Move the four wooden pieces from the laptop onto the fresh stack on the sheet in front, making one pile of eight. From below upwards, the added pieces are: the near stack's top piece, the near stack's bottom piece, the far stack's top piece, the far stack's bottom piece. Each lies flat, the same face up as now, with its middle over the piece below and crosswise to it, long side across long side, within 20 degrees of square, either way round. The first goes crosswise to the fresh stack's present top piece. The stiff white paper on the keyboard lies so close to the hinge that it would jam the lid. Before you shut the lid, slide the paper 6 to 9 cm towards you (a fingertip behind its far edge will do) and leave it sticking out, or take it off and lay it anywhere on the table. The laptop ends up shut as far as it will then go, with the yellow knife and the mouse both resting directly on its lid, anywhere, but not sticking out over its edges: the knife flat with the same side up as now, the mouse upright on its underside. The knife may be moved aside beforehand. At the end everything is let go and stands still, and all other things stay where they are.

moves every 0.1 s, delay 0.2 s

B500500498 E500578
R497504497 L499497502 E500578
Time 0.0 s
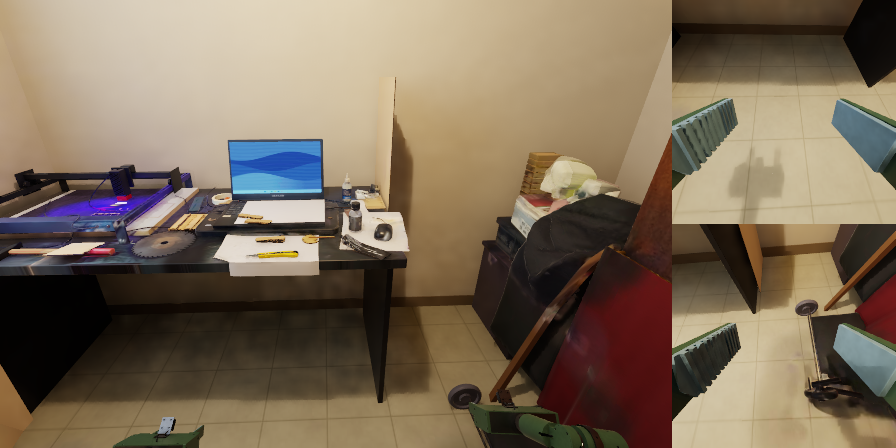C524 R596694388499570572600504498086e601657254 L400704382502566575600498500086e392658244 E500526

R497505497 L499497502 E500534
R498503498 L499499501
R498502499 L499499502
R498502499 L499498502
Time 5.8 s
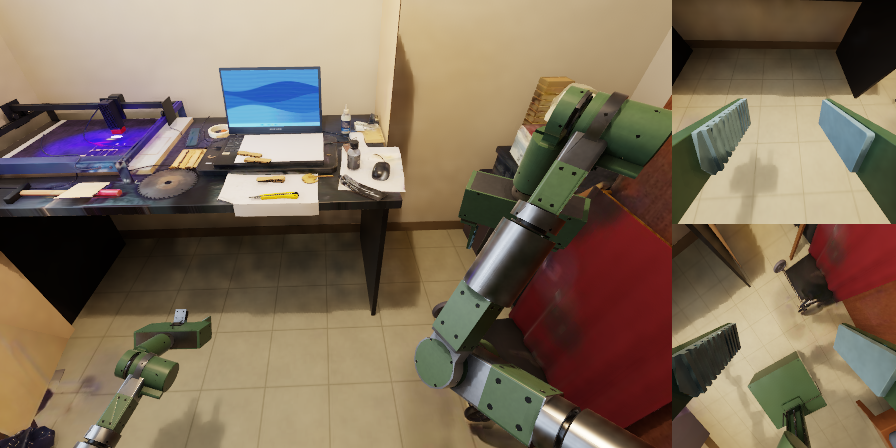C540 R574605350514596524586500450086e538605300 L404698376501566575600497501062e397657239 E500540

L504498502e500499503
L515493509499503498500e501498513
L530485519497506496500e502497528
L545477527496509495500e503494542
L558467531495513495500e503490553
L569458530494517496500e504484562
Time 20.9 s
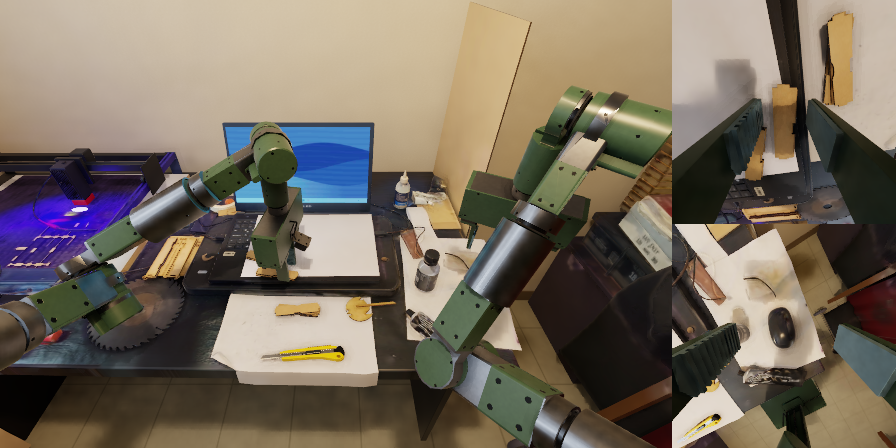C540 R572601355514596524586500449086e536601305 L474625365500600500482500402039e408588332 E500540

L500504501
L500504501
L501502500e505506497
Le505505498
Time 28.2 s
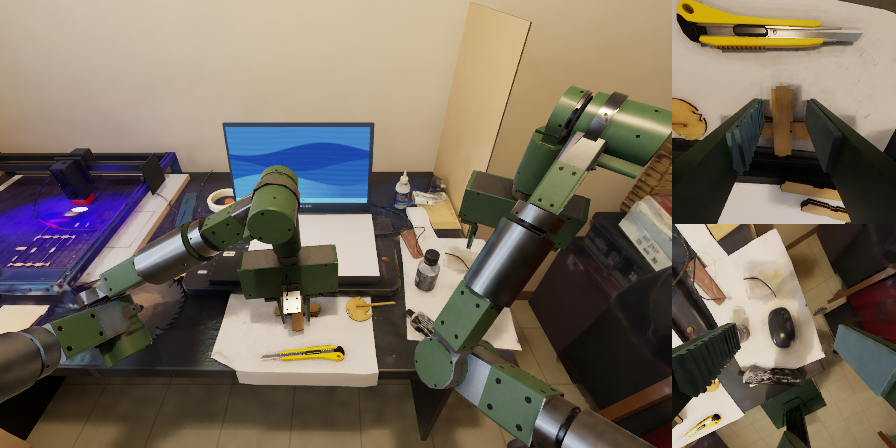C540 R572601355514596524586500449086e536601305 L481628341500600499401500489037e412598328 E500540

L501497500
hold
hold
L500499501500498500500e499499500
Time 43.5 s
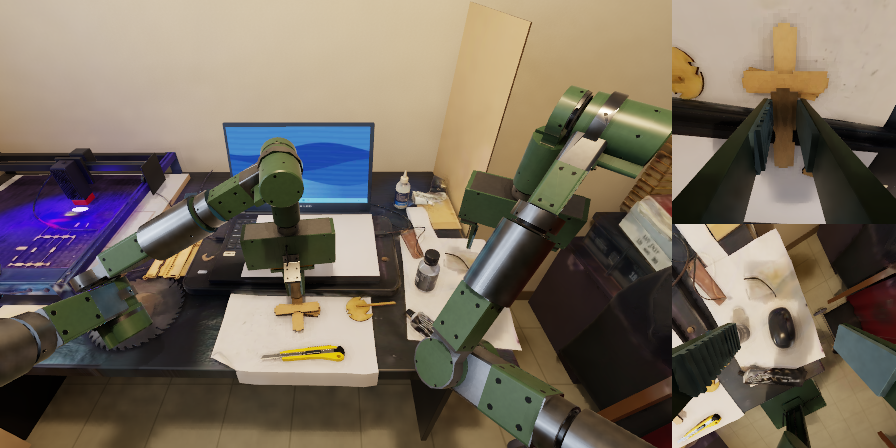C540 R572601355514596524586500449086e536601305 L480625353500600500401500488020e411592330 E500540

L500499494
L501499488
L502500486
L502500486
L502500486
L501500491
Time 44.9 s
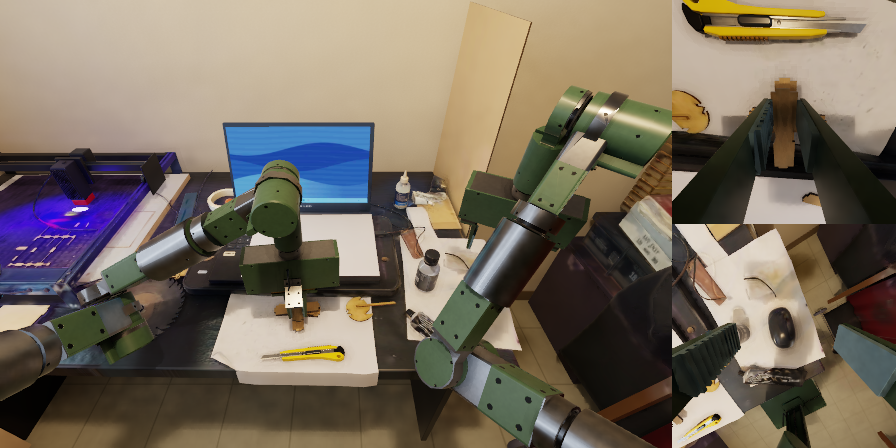C540 R572601355514596524586500449086e536601305 L481628342500600499401500488020e412598328 E500540

L499504500
L500503500
L500503500
hold
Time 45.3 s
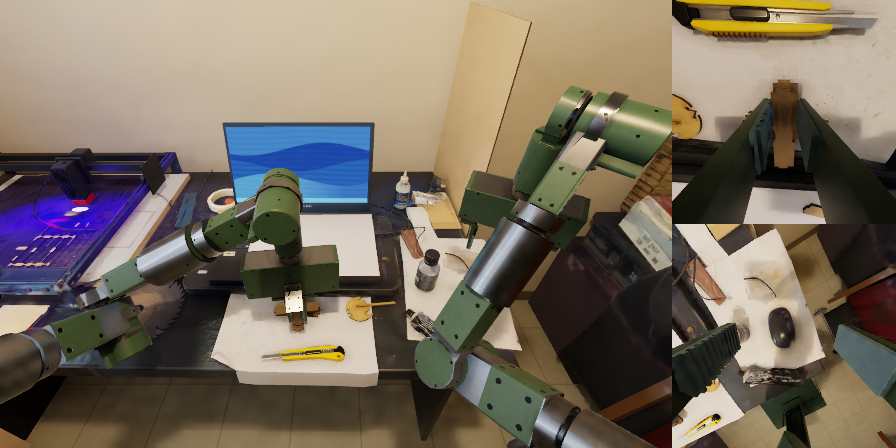C540 R572601355514596524586500449086e536601305 L481631342500600499401500488020e411599327 E500540

hold
L500500500500500500517
L500500500500500500517
L500500500500500500506
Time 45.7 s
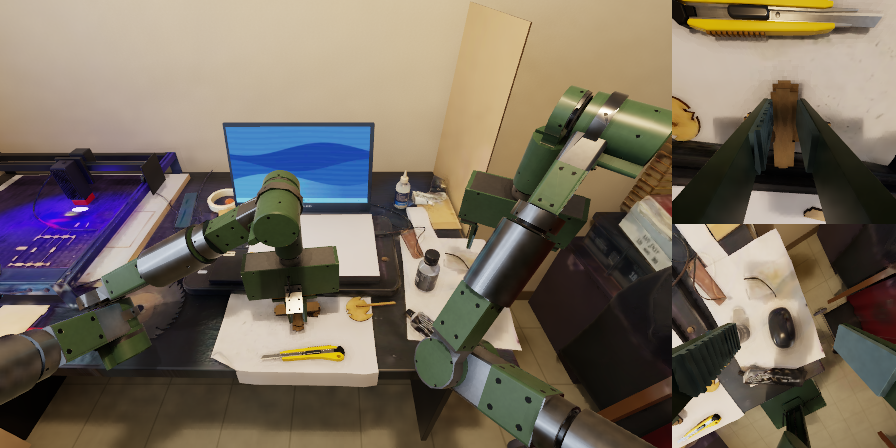C540 R572601355514596524586500449086e536601305 L481631342500600499401500488025e411600327 E500540

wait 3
L500494500
L500488500
L500485500
L500484500
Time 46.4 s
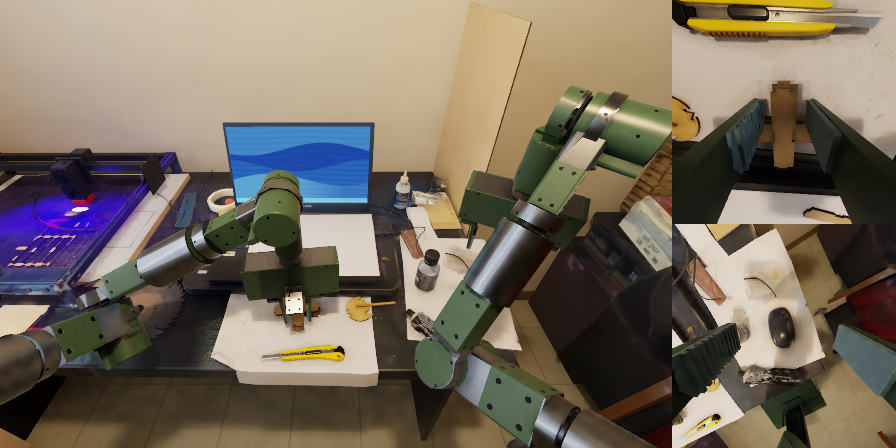C540 R572601355514596524586500449086e536601305 L481631342500600499401500488037e411599327 E500540

L501487500
L501493500
L500498500
hold
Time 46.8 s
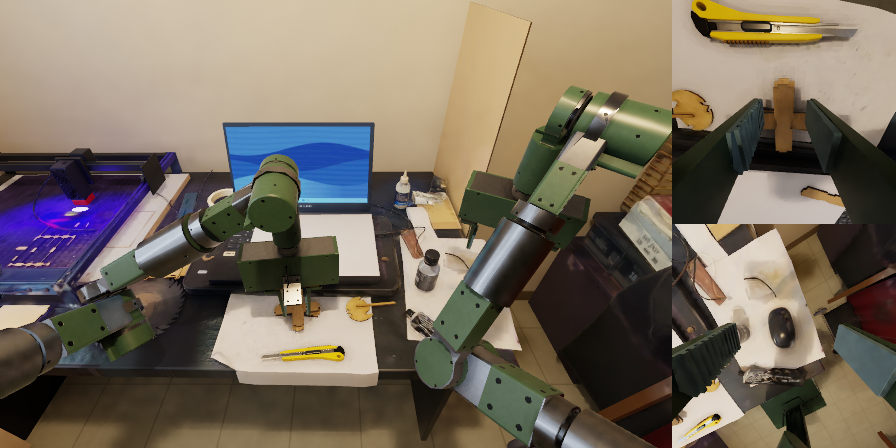C540 R572601355514596524586500449086e536601305 L481625342500600499401500488037e413597328 E500540

hold
L500499503500498500500e500498501
L497499510500491500500e498497501
L494500520500481500500e495495502
L491500528500473501500e494492504
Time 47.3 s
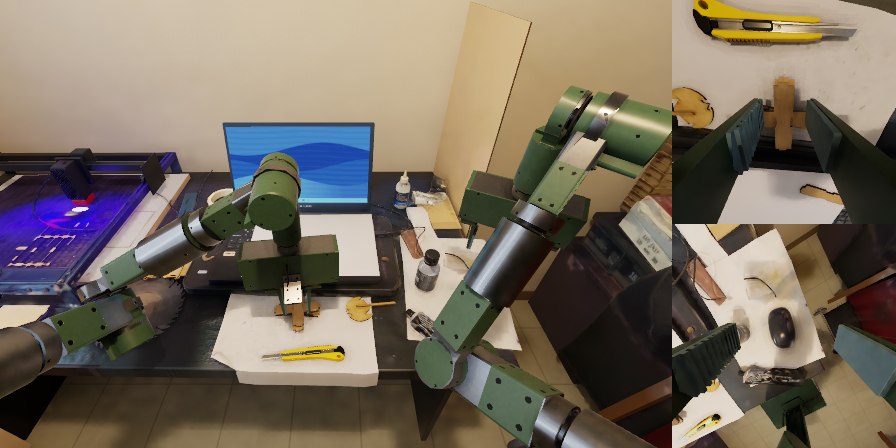C540 R572601355514596524586500449086e536601305 L481625343500600499401500485037e412596329 E500540

L488499534500469501500e492490504
L485499538501466500500e491490504
L482499539501464500500e490490504
L480498538500464500500e490489504
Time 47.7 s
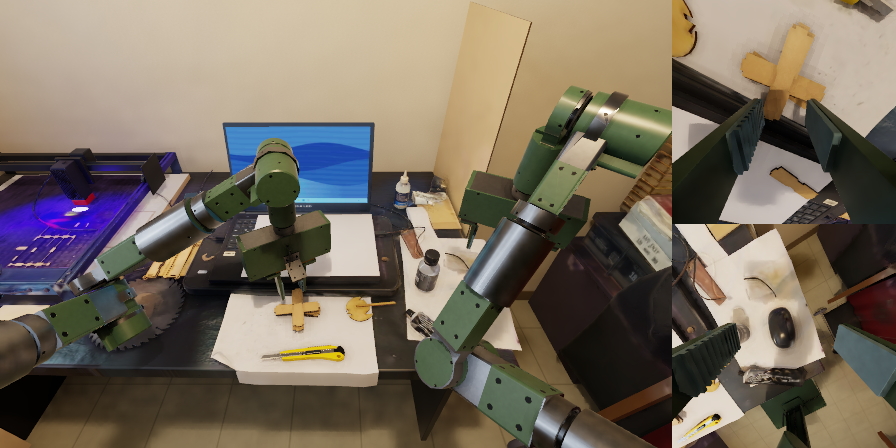C540 R572601355514596524586500449086e536601305 L477625355499600499416499446037e410593330 E500540

L480498534500467500500e491490504
L482498529500472500500e492491503
L486498522500479500500e494493502
L491498513501488500500e496496501
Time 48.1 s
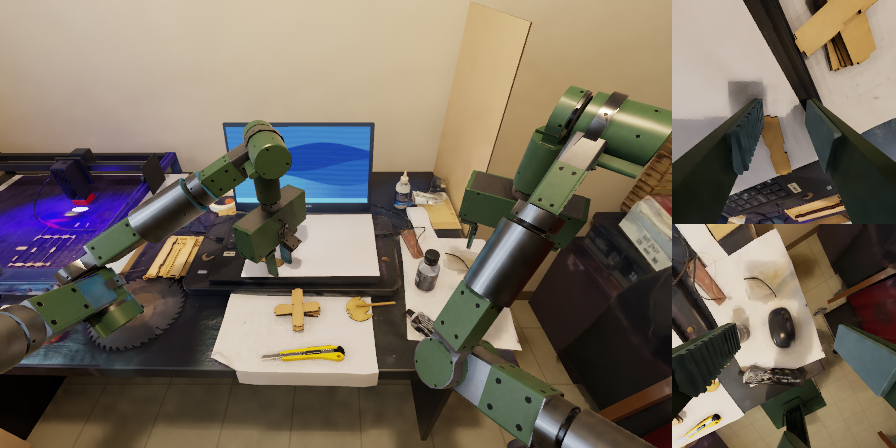C540 R572601355514596524586500449086e536601305 L469625370499600499453499412037e407589332 E500540

L497499505501495500500e498499500
hold
hold
hold
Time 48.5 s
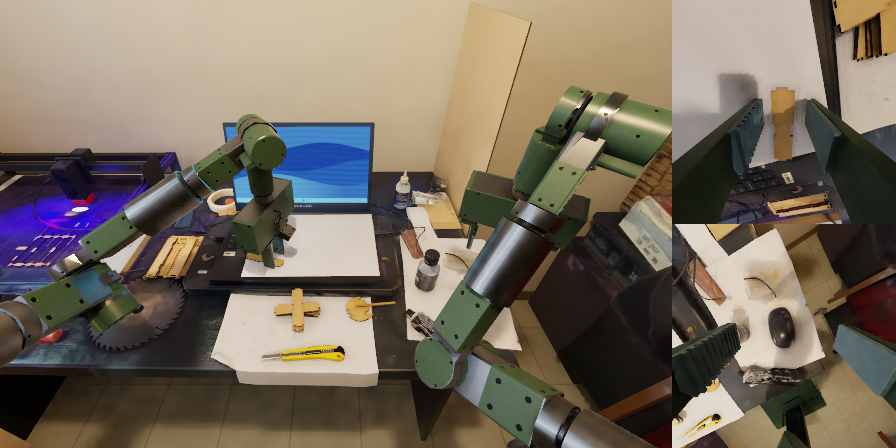C540 R572601355514596524586500449086e536601305 L466625375499600500468499405037e405588332 E500540

hold
L500502500
L499504500
L499504500
L499504500
L499505500
L500505500
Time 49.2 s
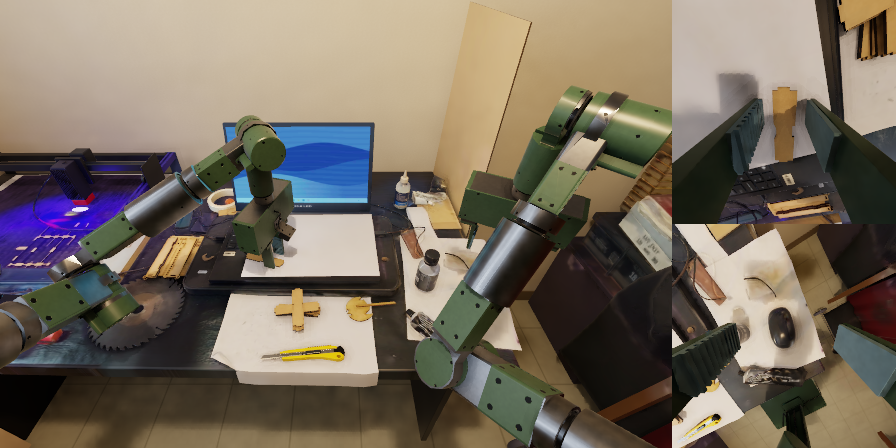C540 R572601355514596524586500449086e536601305 L466626375500600500468500405037e405588332 E500540

L500504500
hold
Le503504498
Le503504498
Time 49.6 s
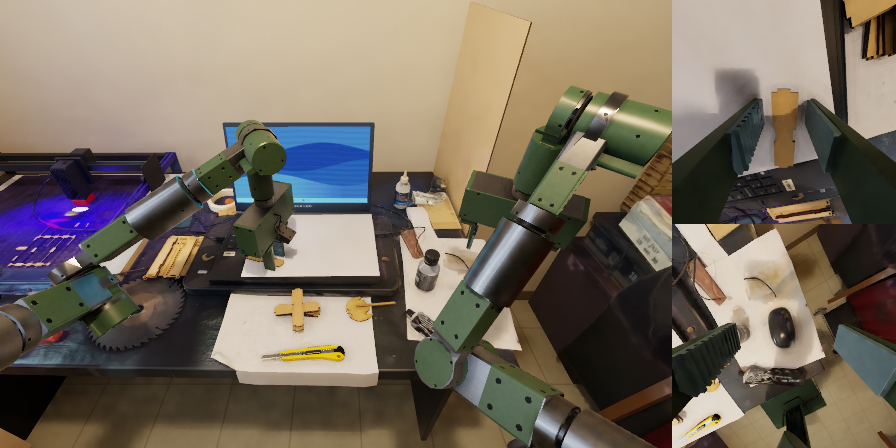C540 R572601355514596524586500449086e536601305 L466627375500600500468500405037e405589332 E500540

hold
hold
hold
L500499500500500500477
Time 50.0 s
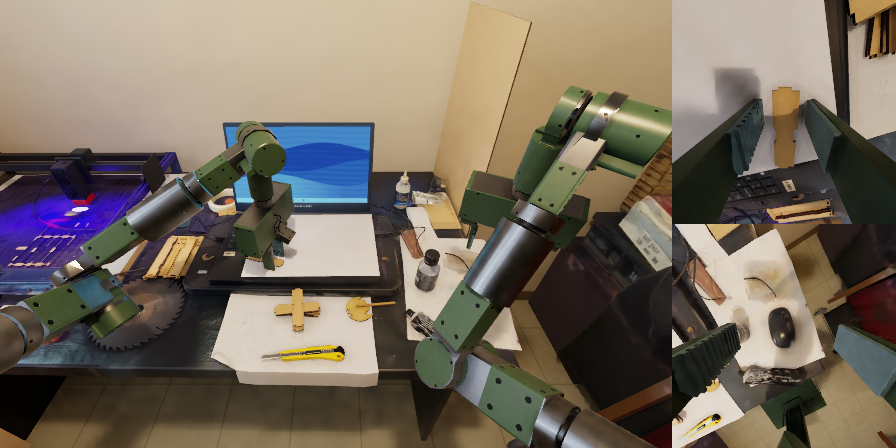C540 R572601355514596524586500449086e536601305 L465628376500600500469500405037e405590331 E500540

L500499500500500500477
L500500500499500500491
L500500500500500500495
L500499500500500500495
